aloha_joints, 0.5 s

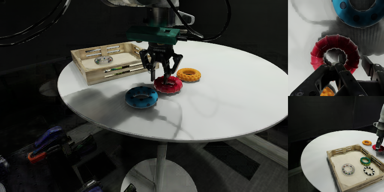R joints 7 14 -4 -130 0 143 -17, 537 30 24, 0 0 -100, -35 94 0, 42. Camera 166 -323 274, 55 65 -53, 75 -66 -2
[0.125, 0.245, -0.074, -2.264, 0.001, 2.502, -0.290, 0.48]

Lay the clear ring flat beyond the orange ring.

[0.135, 0.198, -0.077, -2.260, -0.013, 2.447, -0.273, 0.48]
